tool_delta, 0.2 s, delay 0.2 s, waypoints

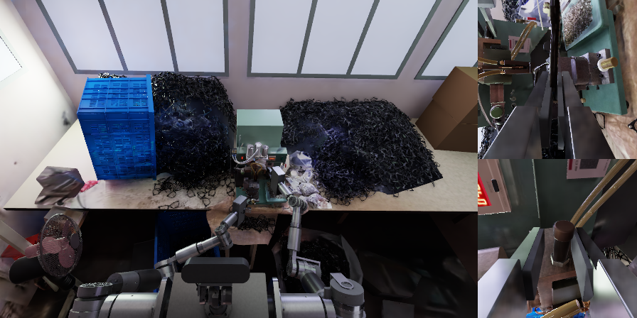R 210 1051 907, -31 24 92, 1 97 -25, 18. L 76 1109 711, 49 40 78, -8 91 -41, 3. Camera 1362, 1 72 69, 100 -2 0

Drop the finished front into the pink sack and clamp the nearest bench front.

R500496500503501501497 L505499479499501500497
